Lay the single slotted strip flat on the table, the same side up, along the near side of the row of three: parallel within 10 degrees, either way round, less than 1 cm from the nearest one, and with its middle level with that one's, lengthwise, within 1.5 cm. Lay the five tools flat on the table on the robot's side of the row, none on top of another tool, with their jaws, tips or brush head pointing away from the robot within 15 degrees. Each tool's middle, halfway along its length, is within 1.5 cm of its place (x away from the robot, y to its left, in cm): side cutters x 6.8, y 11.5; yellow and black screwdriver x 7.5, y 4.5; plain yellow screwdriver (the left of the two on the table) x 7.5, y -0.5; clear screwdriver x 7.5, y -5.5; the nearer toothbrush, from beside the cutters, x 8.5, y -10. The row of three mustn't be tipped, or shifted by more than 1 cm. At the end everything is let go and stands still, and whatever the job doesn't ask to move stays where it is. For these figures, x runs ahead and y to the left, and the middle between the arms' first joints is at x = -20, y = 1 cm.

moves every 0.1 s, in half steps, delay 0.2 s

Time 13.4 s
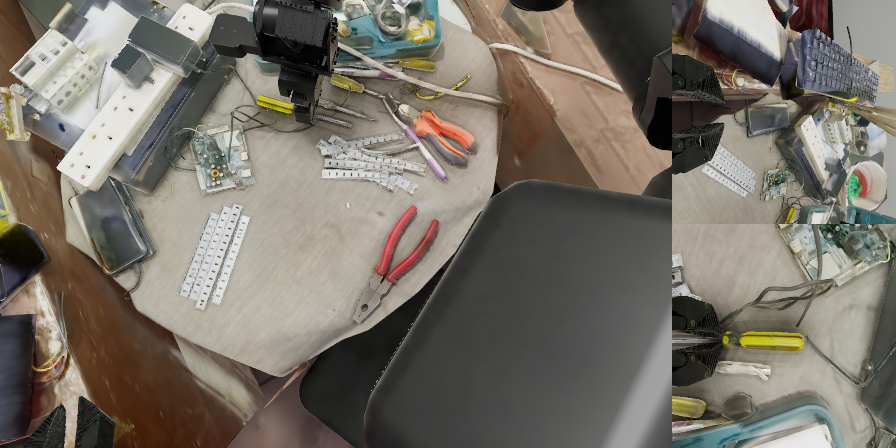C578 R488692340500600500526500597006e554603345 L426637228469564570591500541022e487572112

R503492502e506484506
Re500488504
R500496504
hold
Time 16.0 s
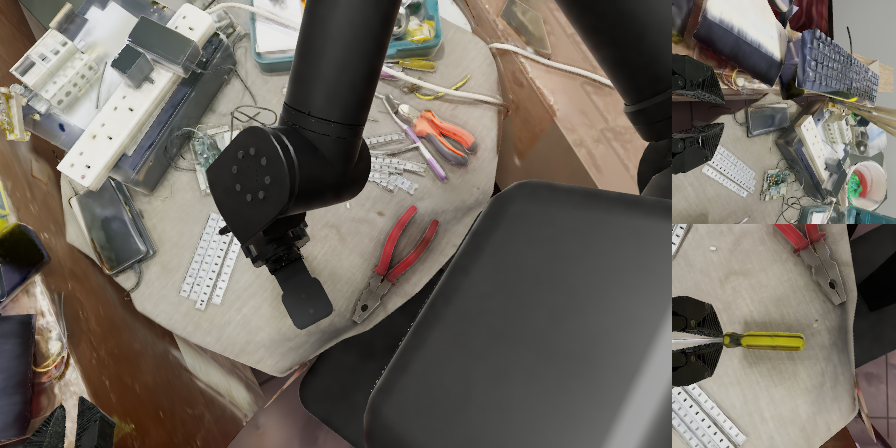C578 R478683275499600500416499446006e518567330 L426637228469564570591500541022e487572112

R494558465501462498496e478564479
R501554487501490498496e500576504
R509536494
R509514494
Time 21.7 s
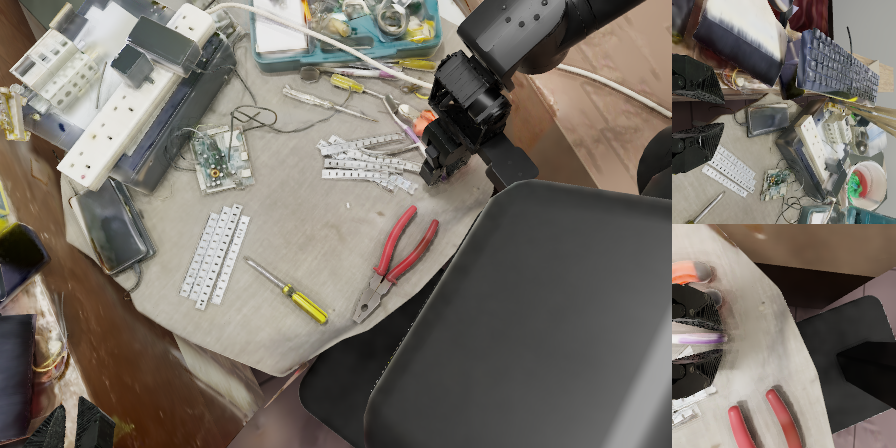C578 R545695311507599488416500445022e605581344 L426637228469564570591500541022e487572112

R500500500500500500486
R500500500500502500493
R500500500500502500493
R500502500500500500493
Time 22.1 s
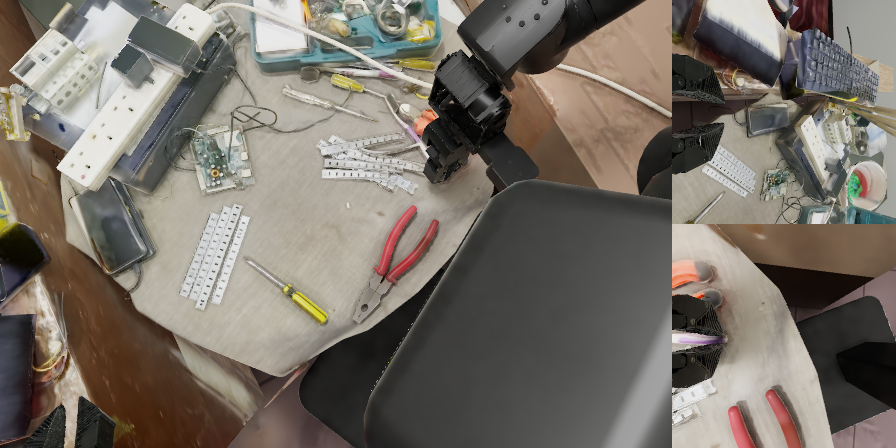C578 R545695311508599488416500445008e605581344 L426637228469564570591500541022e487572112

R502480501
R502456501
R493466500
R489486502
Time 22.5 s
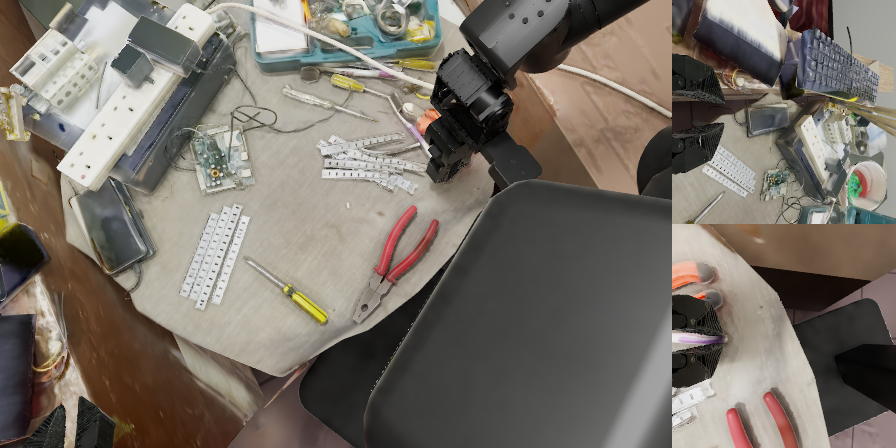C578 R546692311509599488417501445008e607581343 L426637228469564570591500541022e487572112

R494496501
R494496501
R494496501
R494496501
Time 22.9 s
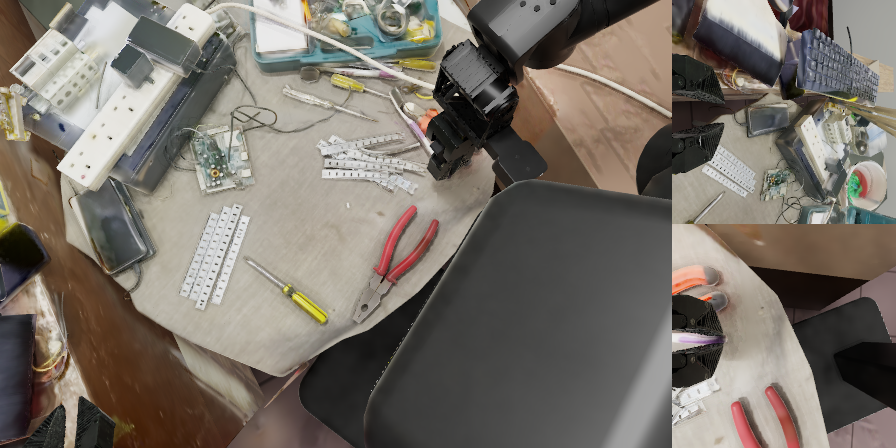C578 R546690311508599488416500446008e610582341 L426637228469564570591500541022e487572112

hold
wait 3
R489482491500496500494
R480462480500492500494
R451470457502480501494
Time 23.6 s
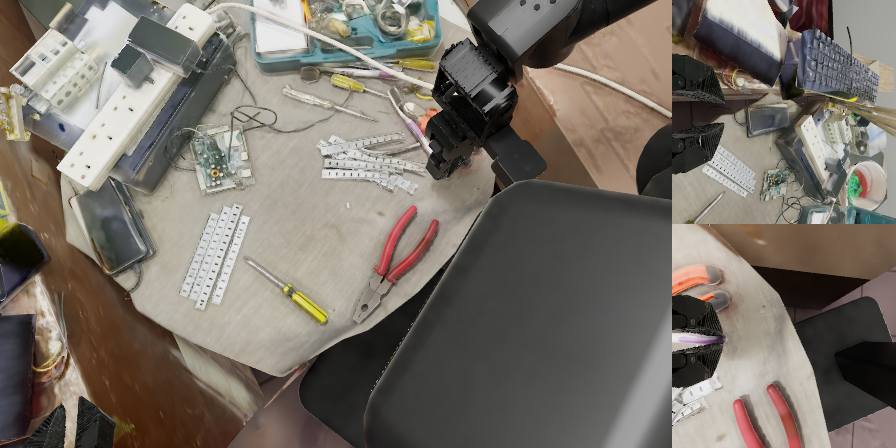C578 R545689311508599488416500445008e608581342 L426637228469564570591500541022e487572112

R430486439502472501494
R427496425500464500494
R429502422500464500494e330498529
R430504420499466497494e341516508
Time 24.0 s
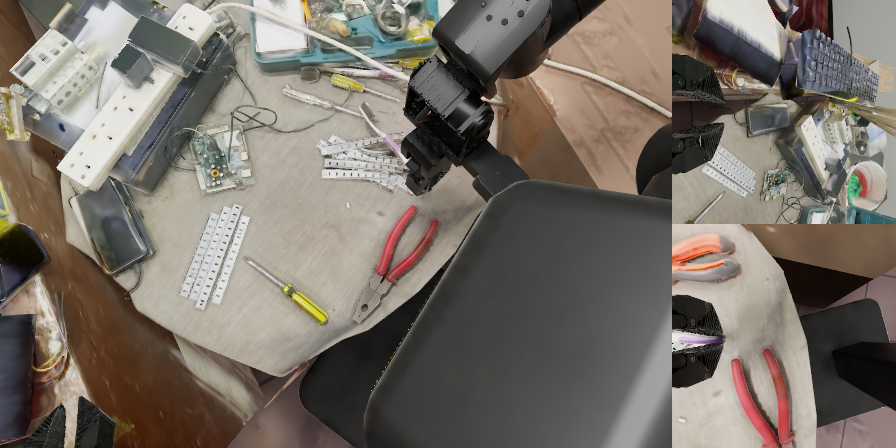C578 R533684302508599490424500435008e590577349 L426637228469564570591500541022e487572112

R429506417498468496494
R437530434500472500494
R449554449500476500494
R478558467499488497494
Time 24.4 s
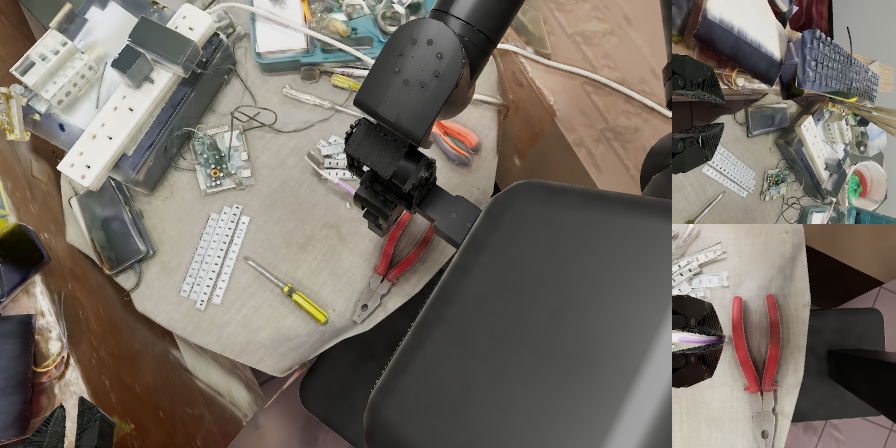C578 R518684287511599492440500420007e559577351 L426637228469564570591500541022e487572112

R495550485e479542489
R505530496e502530497
R507512497
hold
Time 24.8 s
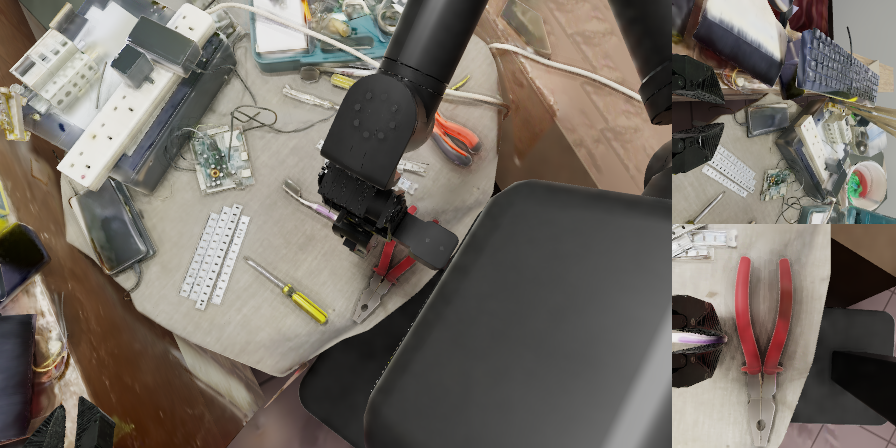C578 R513694282512599493447500415007e546583348 L426637228469564570591500541022e487572112

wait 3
R502502501500500500514
R502502501500500500513
R502500501500500500511
hold
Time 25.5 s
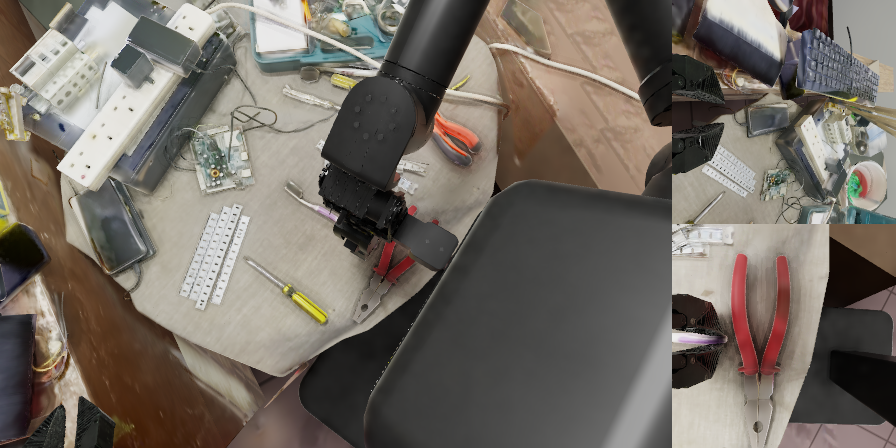C578 R513695282512599493447500415012e547585348 L426637228469564570591500541022e487572112

hold
hold
hold
hold
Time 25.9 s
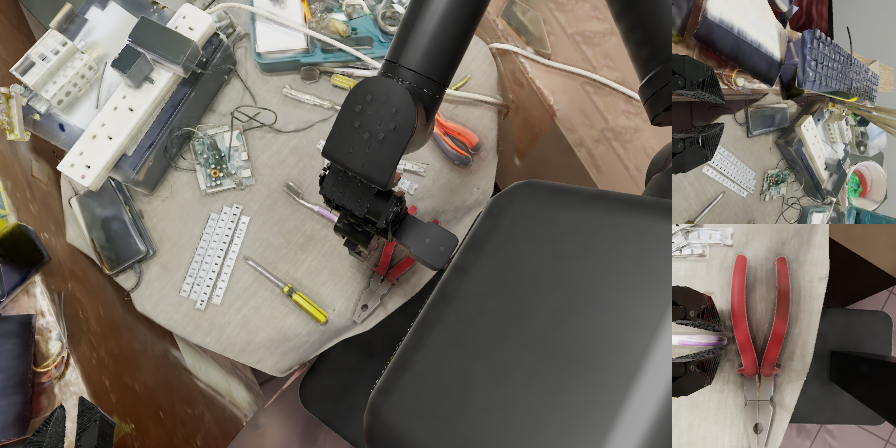C578 R514695282512599493447500415019e547584348 L426637228469564570591500541022e487572112

R501476498
R500454500
R492434521501524503500
R490428541502548504500
R491452558504566505500
R494480565504576505500e604516511
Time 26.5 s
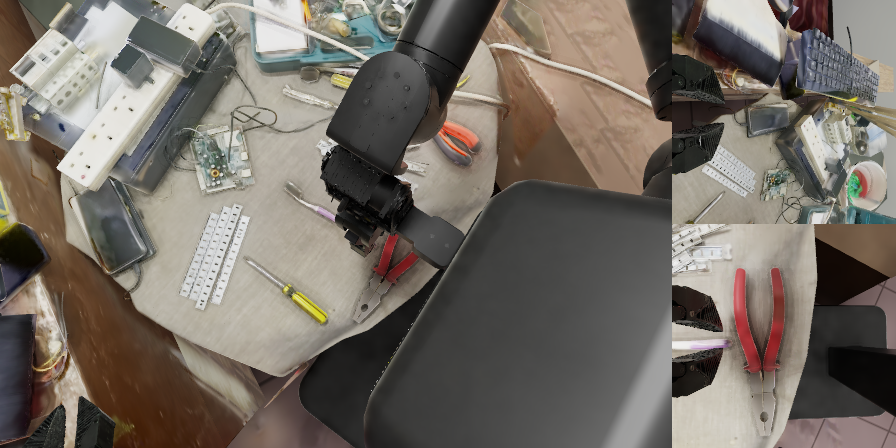C578 R514685284511599491437501422019e553581350 L426637228469564570591500541022e487572112

R500494567503578502500e597526504
R505500563500578500500
R504500562502578501500
R500500564502578501500
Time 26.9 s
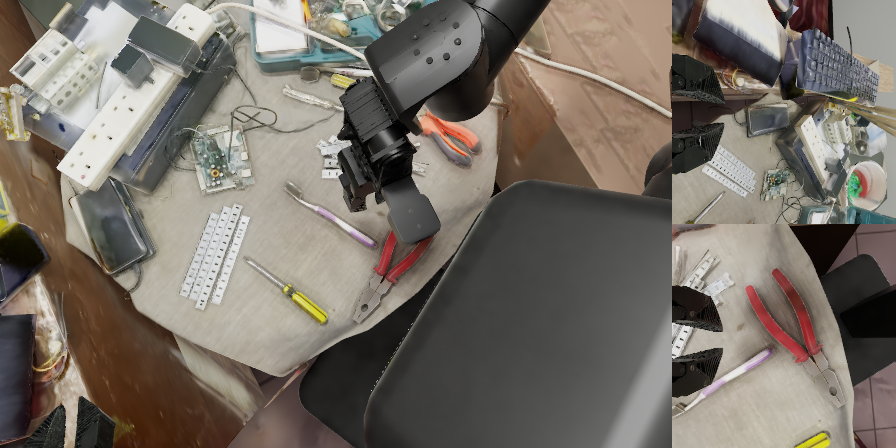C578 R513681298504599491406500466019e572582352 L426637228469564570591500541022e487572112

R502500560503578499500
R500500564504578498500
R498498560503576499500e513534494
R496500566503578499500e510544492
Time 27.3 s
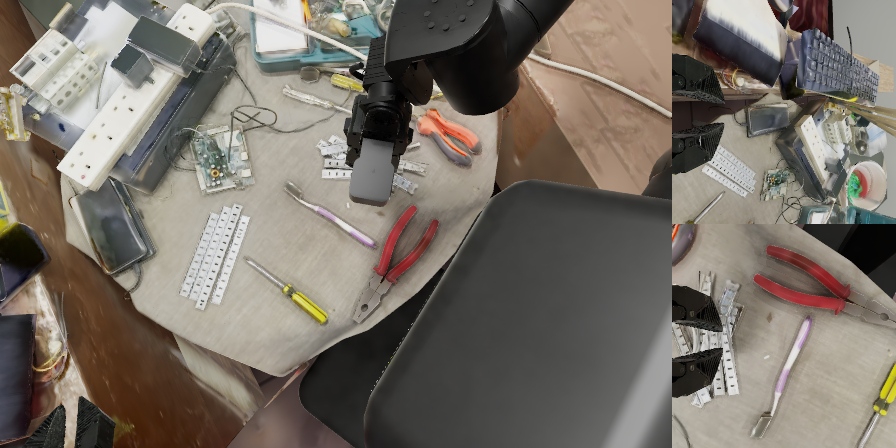C578 R513681311498600492403500525019e580585351 L426637228469564570591500541022e487572112

R502504560501578498500
R500504559502578497500
R495504556499578497500
R492500561499580497500
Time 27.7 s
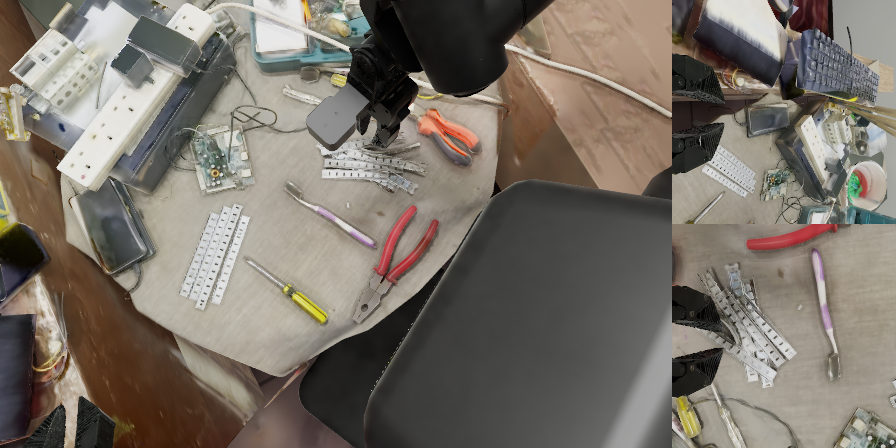C578 R513681326496600498432499574019e581591350 L426637228469564570591500541022e487572112

R492492580502592497500e481488504
R487484591502608497500e490486505
R486482597499618497500
R489482607500624496500
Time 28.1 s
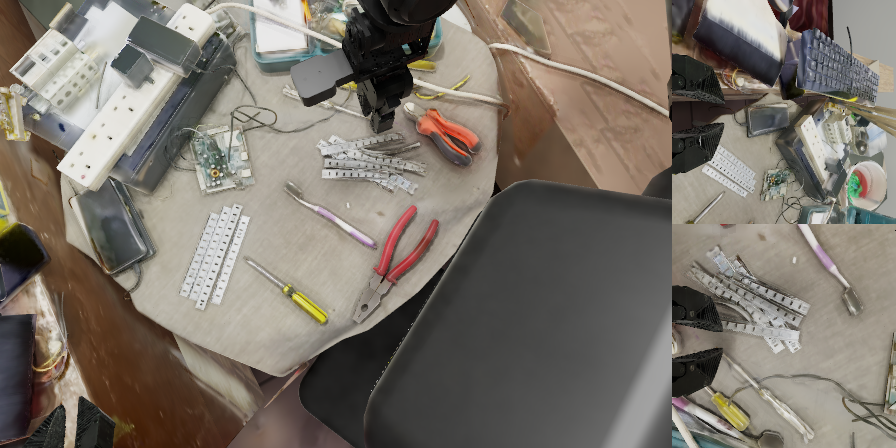C578 R514683334497600499466500594019e578593350 L426637228469564570591500541022e487572112

R497484605500612493500e511478505
R507490594501592491500
R507496556503546495500
R501500513501510498500
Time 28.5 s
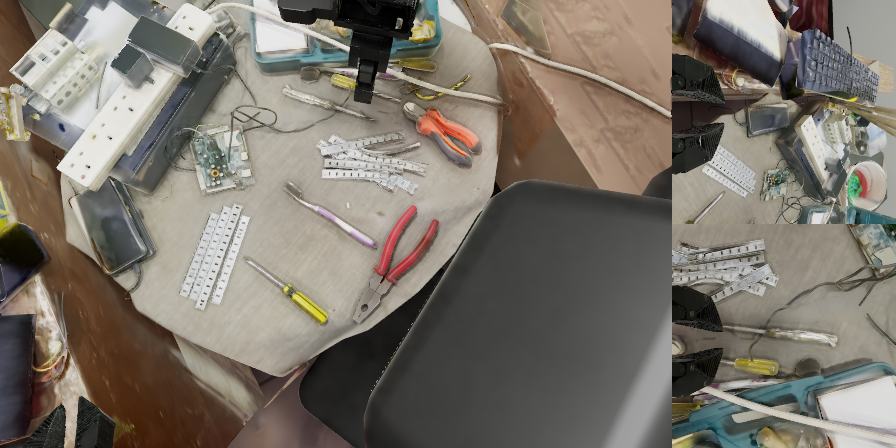C578 R511681347499600499528501596019e578591350 L426637228469564570591500541022e487572112

R498498499
hold
hold
R502518501499492502500
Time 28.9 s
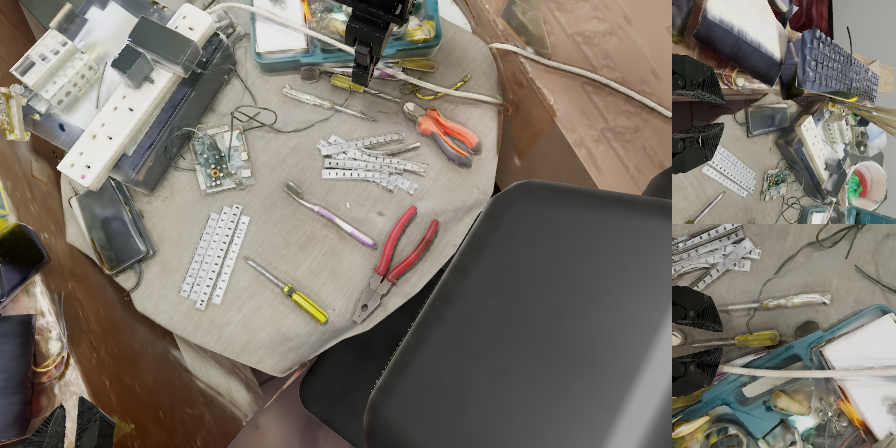C578 R512681352500600500539500592019e579590350 L426637228469564570591500541022e487572112

R506538502500486500500
R509552496498488499500
R504558493498492499500
R505548496
R503536495
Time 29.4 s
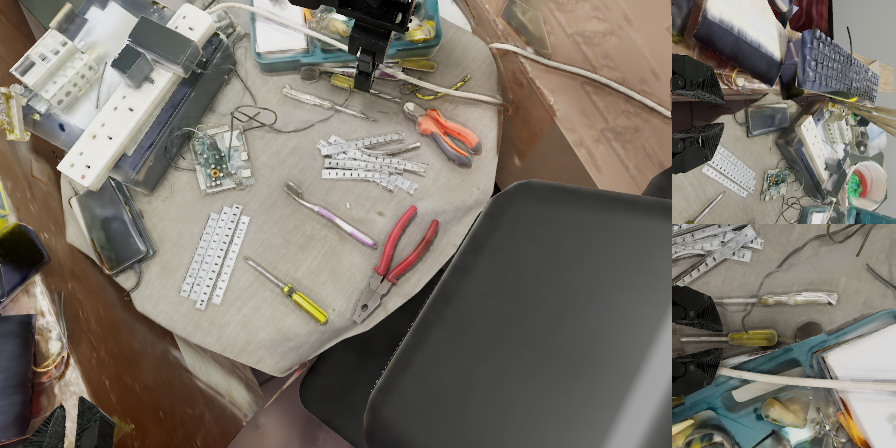C578 R513689353500600501532500595019e578592350 L426637228469564570591500541022e487572112

R502520497
R503508499
hold
hold
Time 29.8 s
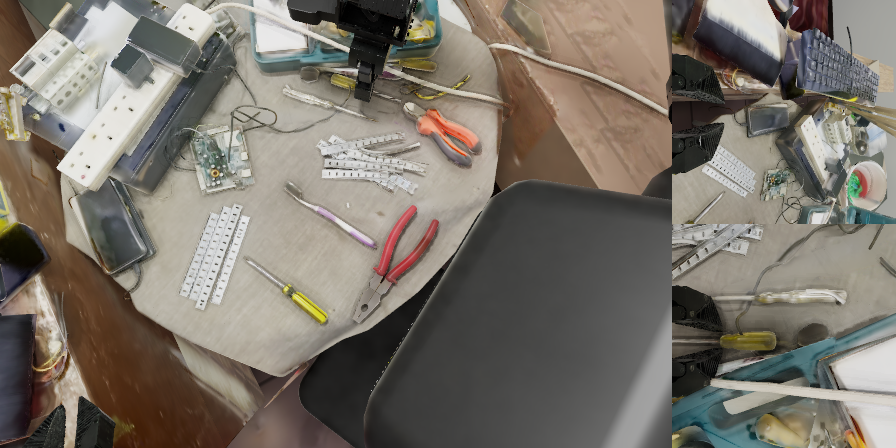C578 R513694352500600500531500595019e577595350 L426637228469564570591500541022e487572112

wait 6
R500500500500500500481
R500500500500500500481
R499500497500500500488
hold
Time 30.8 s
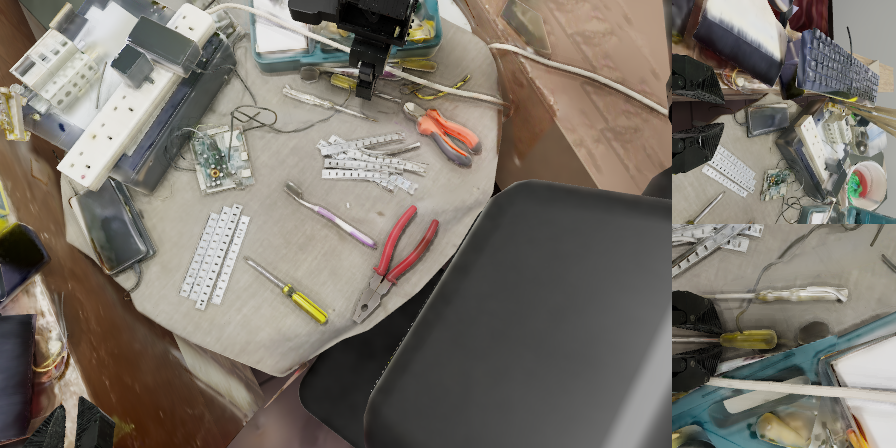C578 R513695352500600500531500595008e577595350 L426637228469564570591500541022e487572112

hold
hold
R498478499
R498456499
R497464505
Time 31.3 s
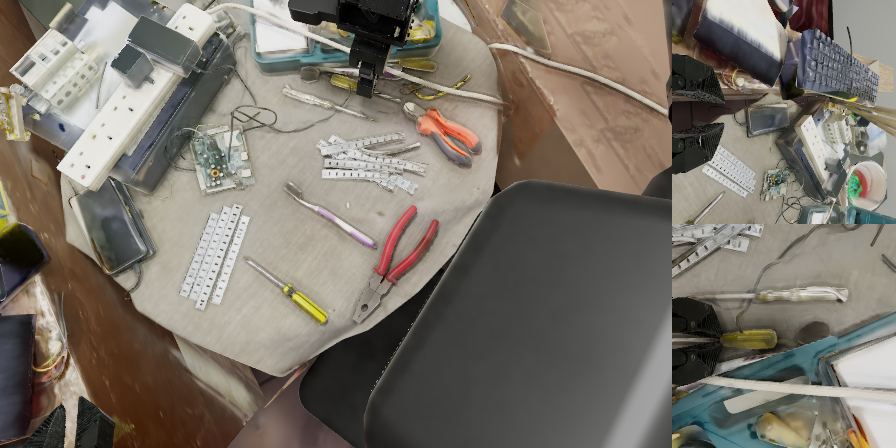C578 R514694352501600500532500595004e577595350 L426637228469564570591500541022e487572112

R496484507
R500496504
R498498503
R498498503
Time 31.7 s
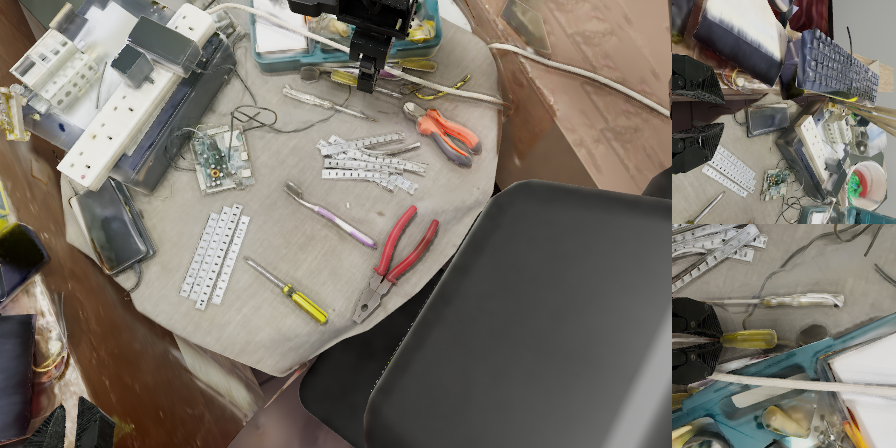C578 R513689352500600500532500595004e578593350 L426637228469564570591500541022e487572112

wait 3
R497480479499488502498
R493462458499476502498
R480468435500448500498
R470484424500424500498
R458492409499414502498
R459496408499416502498e443496500
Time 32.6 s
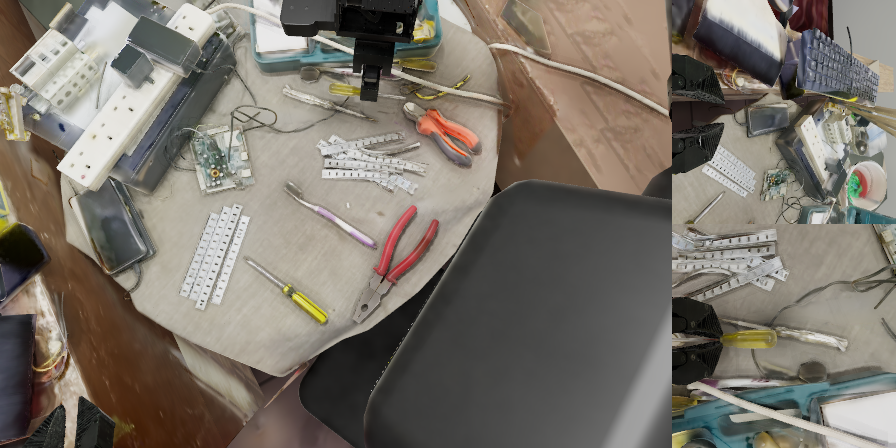C578 R512684344501600500504499600004e575592350 L426637228469564570591500541022e487572112

R464500404497416501498e446476503
R465496414501414503498
R466494415502410501498
R474496415501412498498
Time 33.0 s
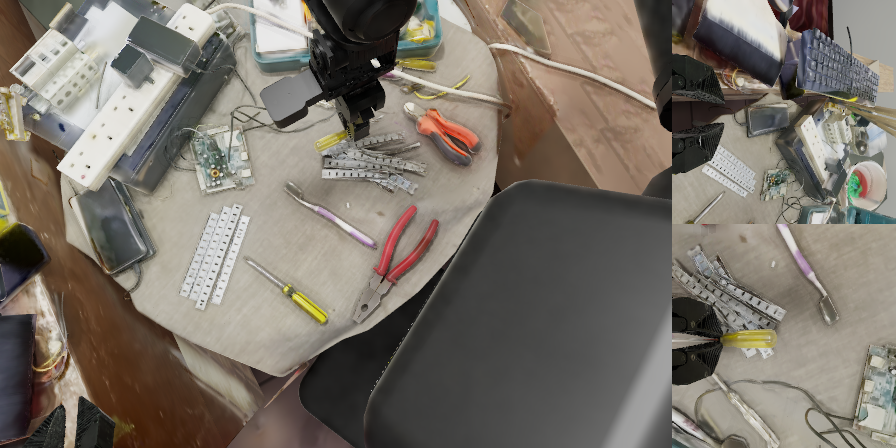C578 R504684326500600499447501585004e563591350 L426637228469564570591500541022e487572112

R472496421503414499498
R473496424503414499498
R474498425503414499498
R473498426503416499497
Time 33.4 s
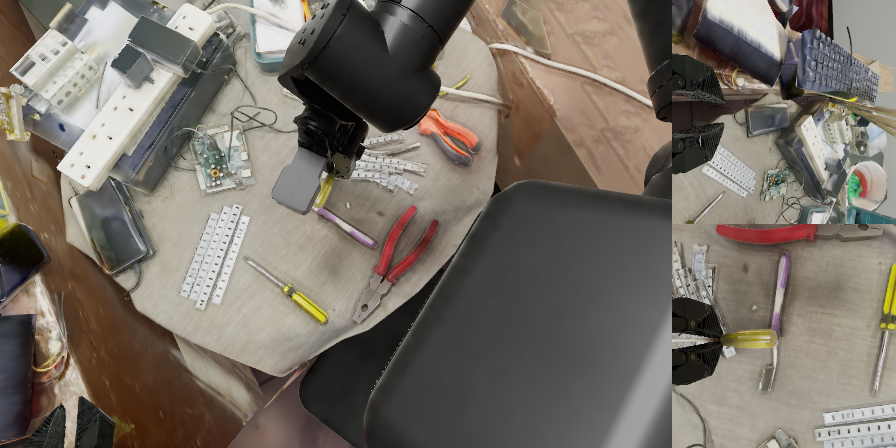C578 R497684308500600499407500537004e550579349 L426637228469564570591500541022e487572112

R474498425503416499498e433464467
R472500428503416499497e435474464
R475504423501418498498
R472504425503418499498
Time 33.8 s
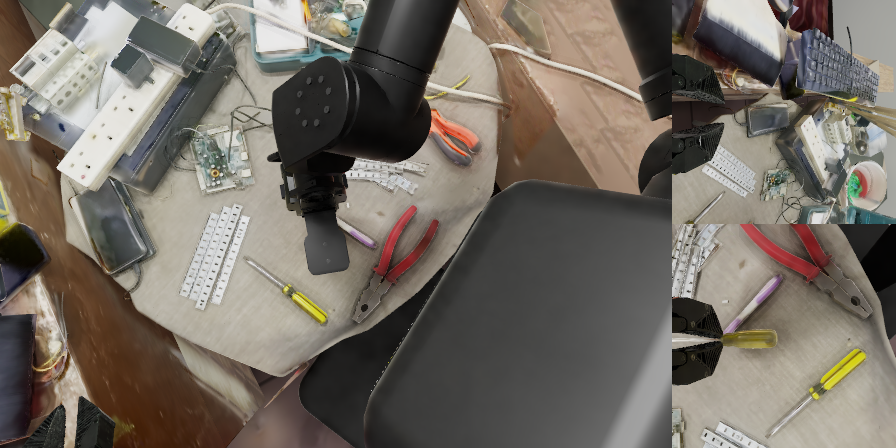C578 R491683292499600499403499475004e535569343 L426637228469564570591500541022e487572112

R473526433503424499498
R476548440503432499498e441534455
R491558466501462498498e467554477
R506558480498490496498
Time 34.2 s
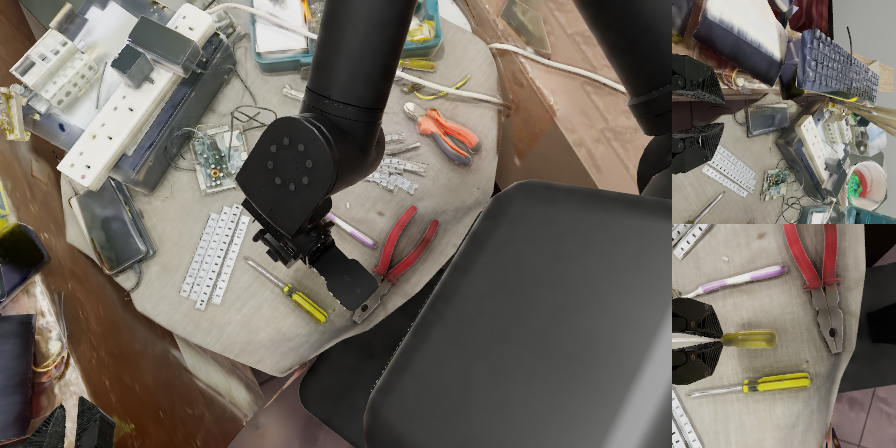C578 R484686277499600500433500426004e522567334 L426637228469564570591500541022e487572112

R507534493
R509514494
R505504496e504510505
R505502496
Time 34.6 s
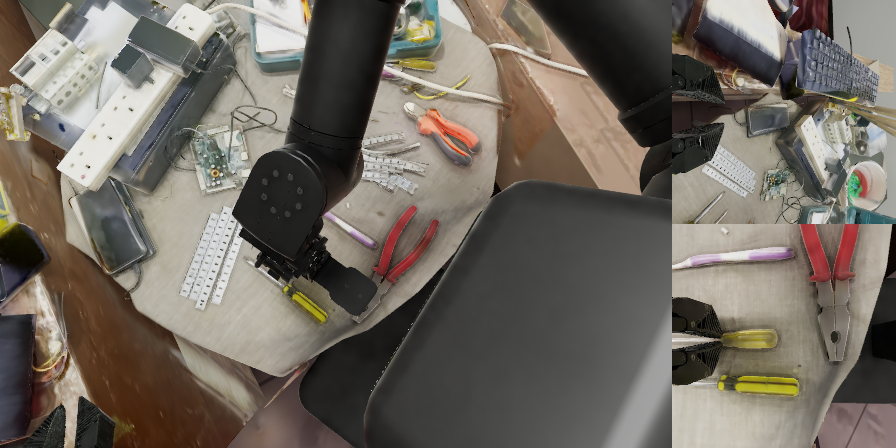C578 R483694274500600500441500419004e518574331 L426637228469564570591500541022e487572112

R505502496
R504502498
R504502498
hold
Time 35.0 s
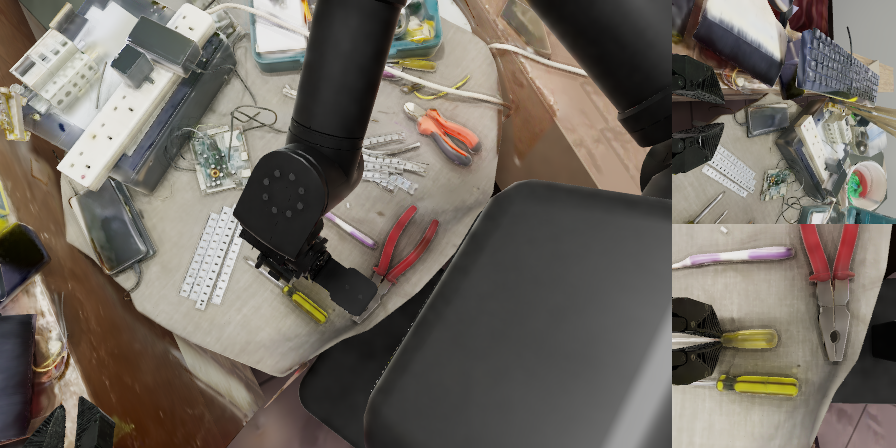C578 R483694274500600500441500419004e518575331 L426637228469564570591500541022e487572112

hold
R503502499500500500522
R503502499500500500522
R500500500500500500517
R499500502500500500507
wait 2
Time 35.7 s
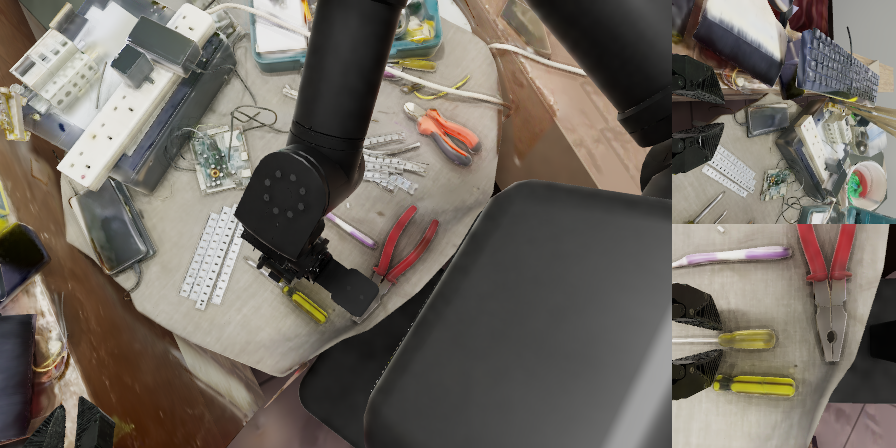C578 R484695273500600500441500419023e518575331 L426637228469564570591500541022e487572112

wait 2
R499474502
R499448502
R498430522501526503500
R499426547501552503500e565488551
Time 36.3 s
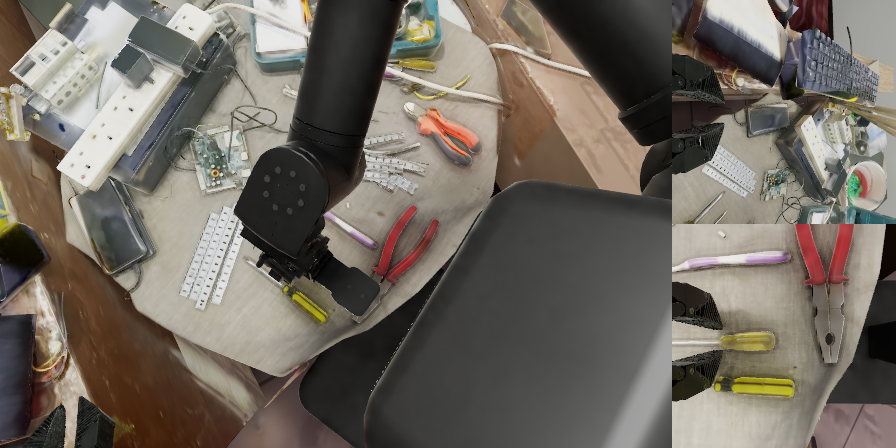C578 R485692274501600500441501419024e520574332 L426637228469564570591500541022e487572112

R504454564499568502500e573516556
R508484566496578502500
R515500569498582499500
R511500569498582499500
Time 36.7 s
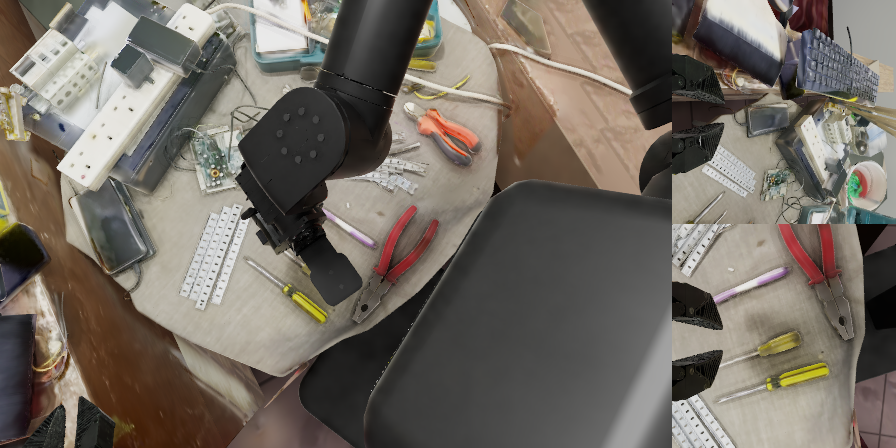C578 R484681284499600501414500449024e531572340 L426637228469564570591500541022e487572112

R512500567497580501500
R511500569497580501500e554562520
R512500567497580501500e549570512
R513504565496582500500
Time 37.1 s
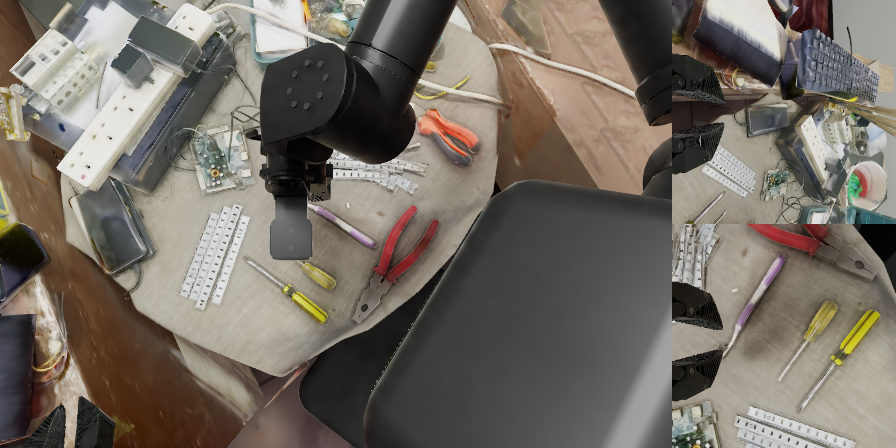C578 R486680301499600501400499507024e541580346 L426637228469564570591500541022e487572112

R510504566497582498500
R509504567497584501500
R510506566497582501500
R506494584500594500500
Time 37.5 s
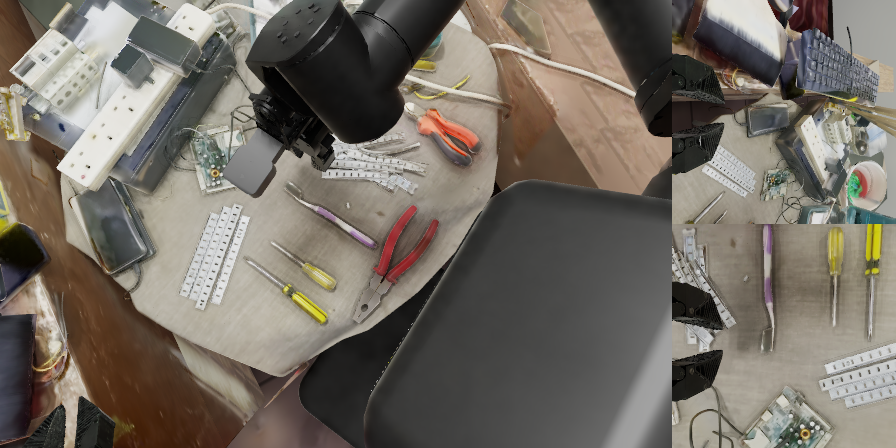C578 R488681315500600501421500561024e548592347 L426637228469564570591500541022e487572112

R504486602502610501500e516484508
R504482609499622502500e527484510
R505480615499630502500e538478515
R505478626500638500500e547474516
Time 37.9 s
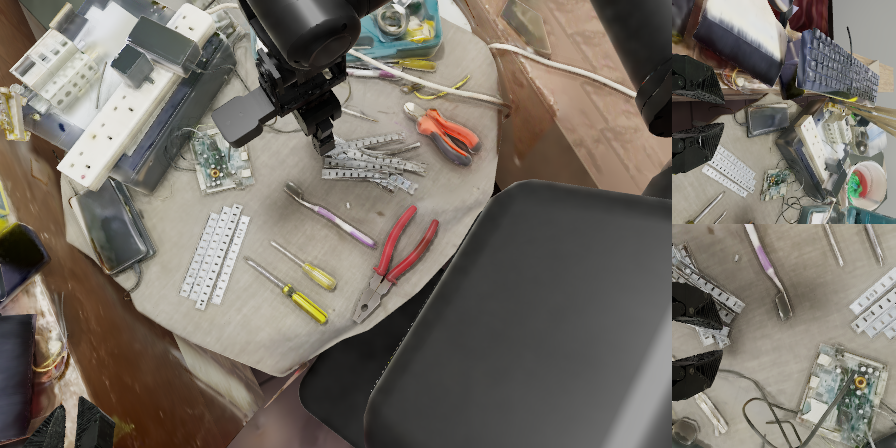C578 R490683325500600500451500587024e550591348 L426637228469564570591500541022e487572112

R509480624501624498500e545476514
R513484615503606495500e542482512
R513492577503560495500
R507500526501514498500
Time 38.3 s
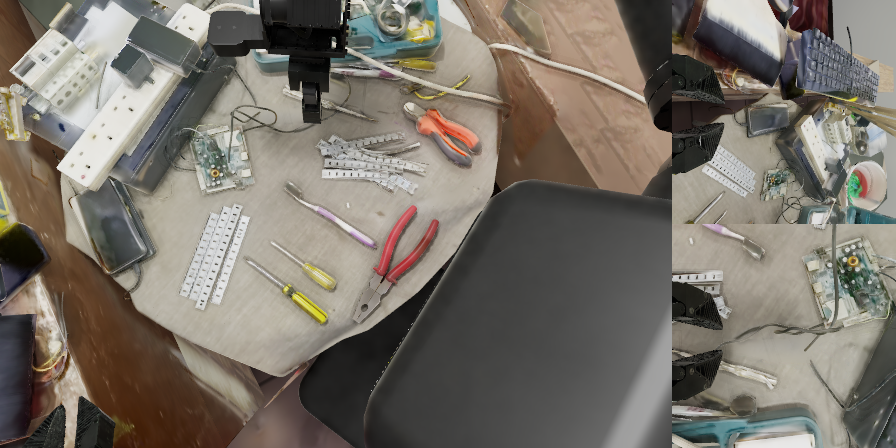C578 R490681340499600499515501599024e555588349 L426637228469564570591500541022e487572112

hold
hold
R498498496
R498498496
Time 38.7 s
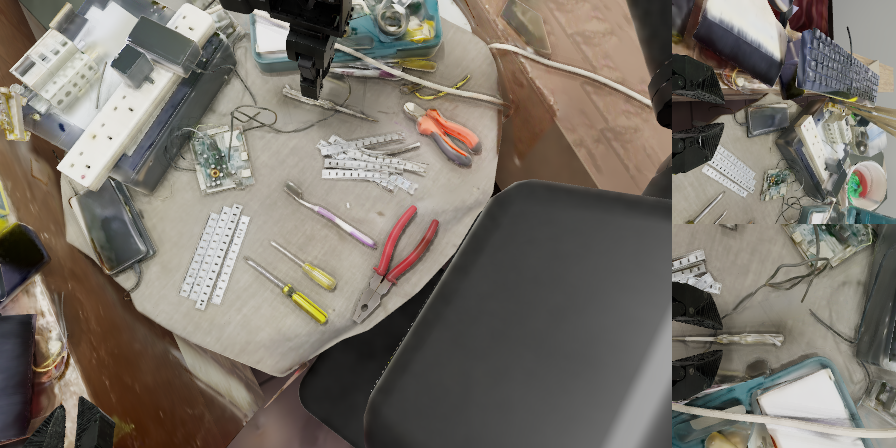C578 R492681347500600500531500595024e558588350 L426637228469564570591500541022e487572112

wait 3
R498518499
R497538501
R501556498500502500500
R502562497
R505552496
R504538498
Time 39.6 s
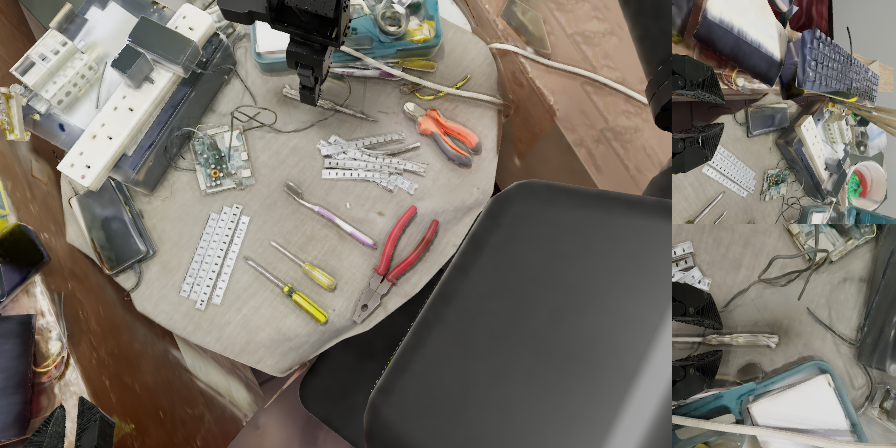C578 R491688347499600500531500595024e557590349 L426637228469564570591500541022e487572112

R501520498
R501508498
hold
hold
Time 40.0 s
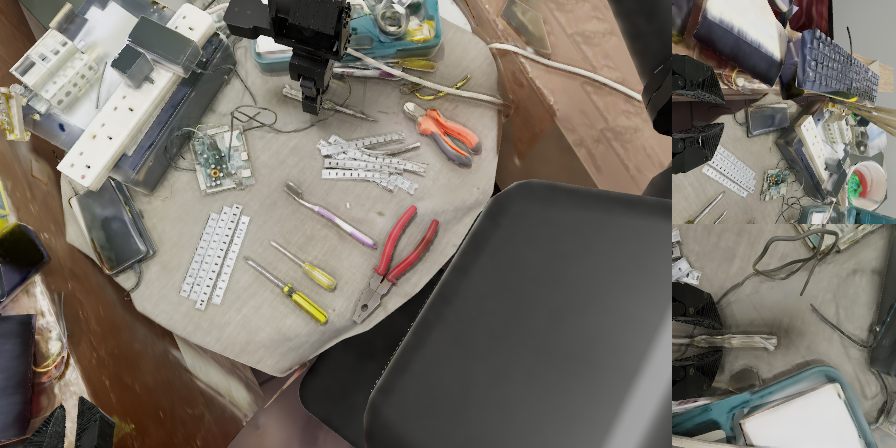C578 R491694346500600500531500595024e556593349 L426637228469564570591500541022e487572112

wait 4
R500500500500502500477
R500500500500502500477
R502500501500500500484
R502500501500500500489
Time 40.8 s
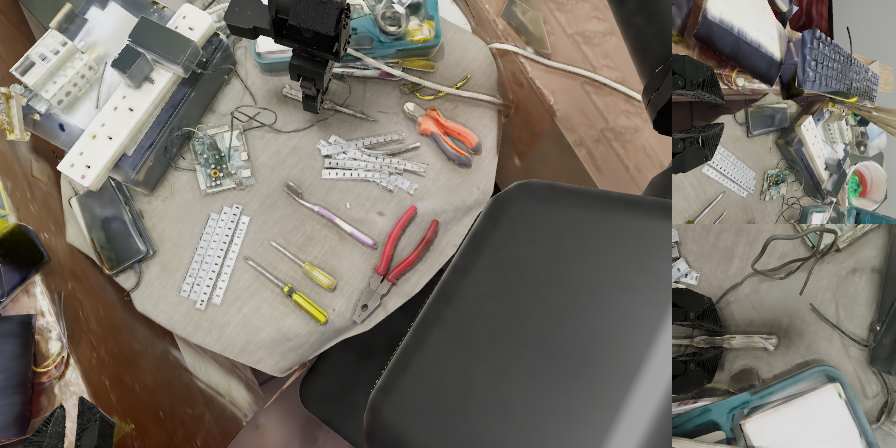C578 R491695346500600500532500595015e556594349 L426637228469564570591500541022e487572112

R502500501500500500489
R502500501500500500489
R502490501
R500480500
R497468501
R496462502
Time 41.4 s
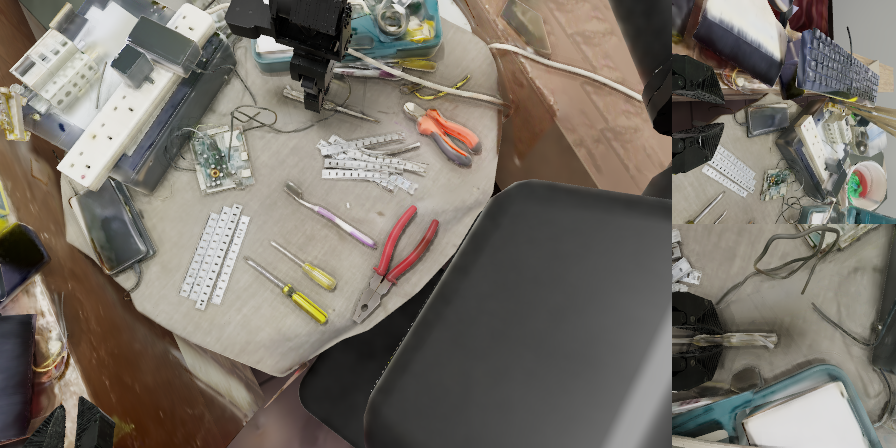C578 R492694346500600500532500595012e556593349 L426637228469564570591500541022e487572112

R496476502
R496490502
R499496502
R499496502
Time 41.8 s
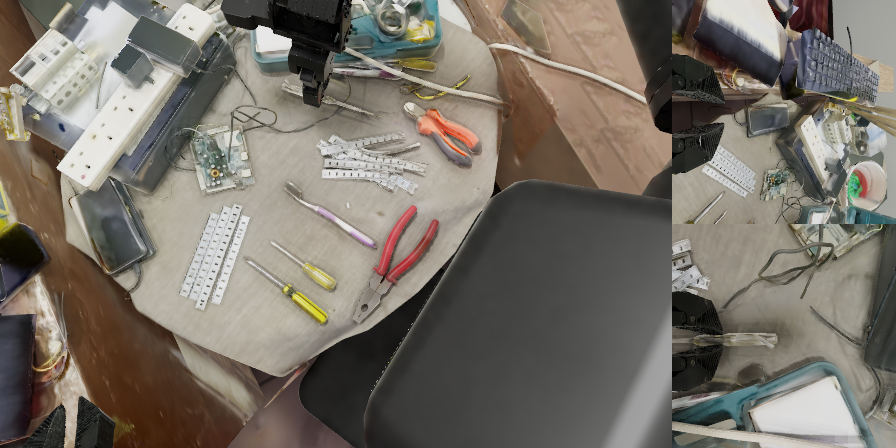C578 R491689346500600500532500595012e557591349 L426637228469564570591500541022e487572112

hold
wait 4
R501484487500484500490
R501466472500468500490
R497470453500444500490
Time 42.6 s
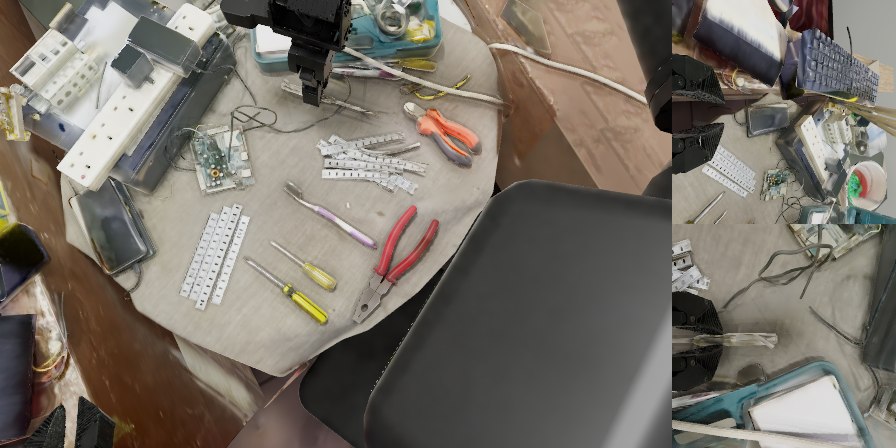C578 R492688346500600500530500595012e557591349 L426637228469564570591500541022e487572112

R496484438501424503490
R496492424499418502490
R501498420497418501490e481488497
R501500420497418501490e483468501
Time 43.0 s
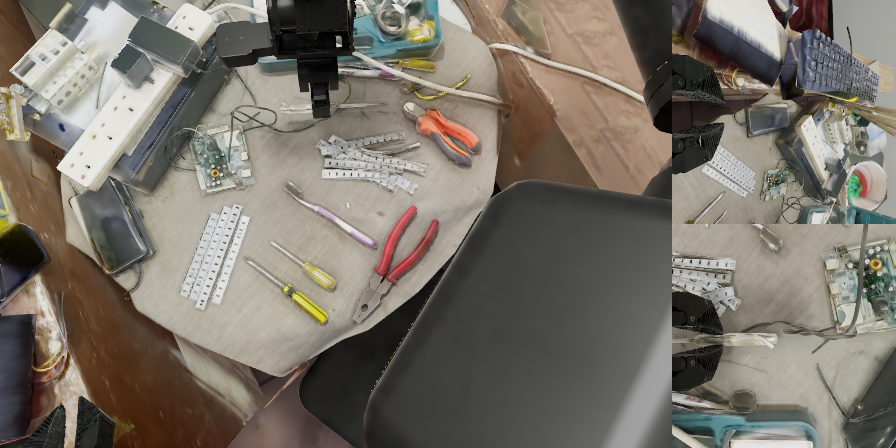C578 R493684337500600501486499599012e555589349 L426637228469564570591500541022e487572112

R505496425502416501490
R504496427502416501490
R509498430501416498490
R511498434503416499490
